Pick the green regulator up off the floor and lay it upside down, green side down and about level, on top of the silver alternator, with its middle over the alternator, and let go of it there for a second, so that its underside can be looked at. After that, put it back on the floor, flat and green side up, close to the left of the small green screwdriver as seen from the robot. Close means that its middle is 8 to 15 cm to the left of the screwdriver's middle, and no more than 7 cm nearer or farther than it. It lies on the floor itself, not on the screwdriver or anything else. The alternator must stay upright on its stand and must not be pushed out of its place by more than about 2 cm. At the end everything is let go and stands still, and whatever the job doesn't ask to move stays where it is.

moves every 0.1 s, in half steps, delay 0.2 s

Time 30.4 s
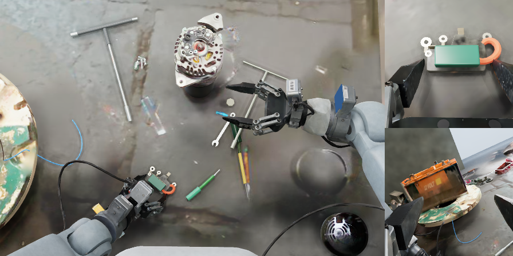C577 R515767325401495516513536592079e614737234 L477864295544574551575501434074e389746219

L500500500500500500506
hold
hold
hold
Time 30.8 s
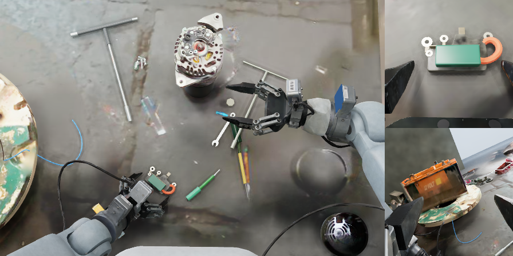C577 R515767325401495516513536592079e614737234 L477864295544574551575501434094e388745219

L497486494
L493474491
L484458482
L479446478
L479440474
L481438474
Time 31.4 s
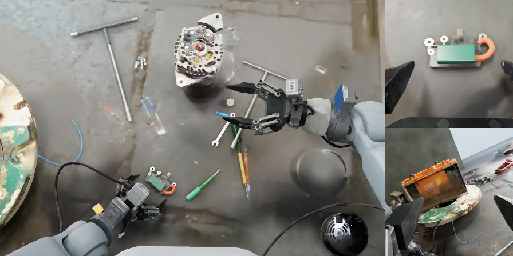C577 R515767325401495516513536592079e614737234 L475859293544574551575502433094e384742218

L483448478
L486456482
L488466485
L491474489
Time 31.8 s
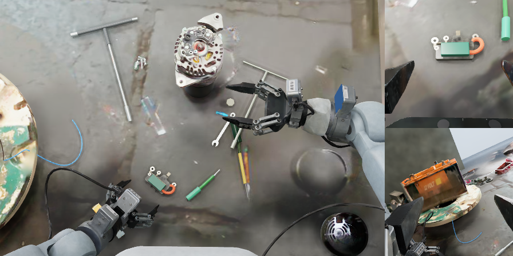C577 R515767325401495516513536592079e614737234 L471848288544574551575501433094e377733216

L495486495
L496496498
hold
L496500500
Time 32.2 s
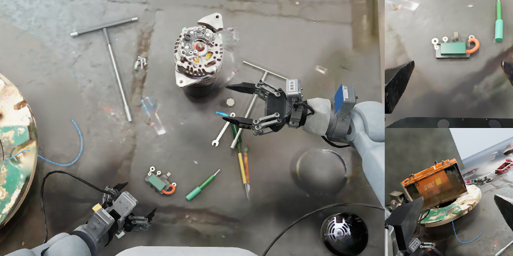C577 R515767325401495516513536592079e614737234 L470844286544574551575501433094e374729215

hold
L496500500
hold
hold
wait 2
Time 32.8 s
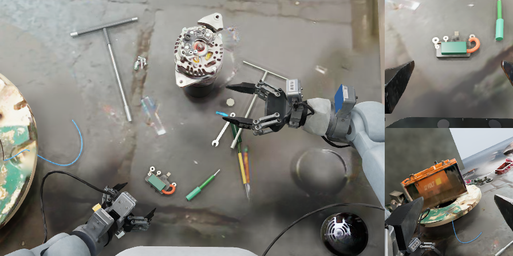C577 R515767325401495516513536592079e614737234 L470844286544574551575501433094e374729215

hold
hold
hold
hold
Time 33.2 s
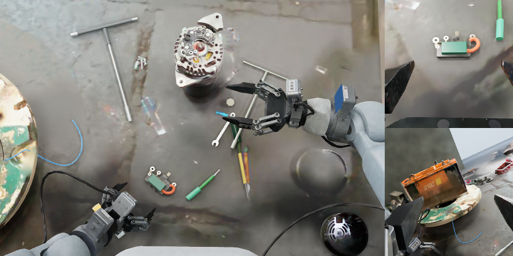C577 R515767325401495516513536592079e614737234 L470844286544574551575501433094e374729215

hold
hold
hold
hold
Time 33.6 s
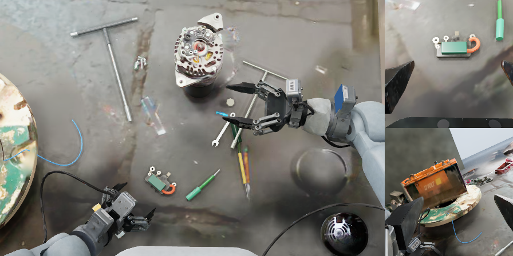C577 R515767325401495516513536592079e614737234 L470844286544574551575501433094e374729215

hold
hold
hold
hold
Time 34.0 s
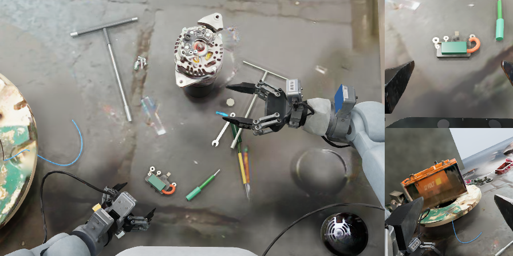C577 R515767325401495516513536592079e614737234 L470844286544574551575501433094e374729215

done
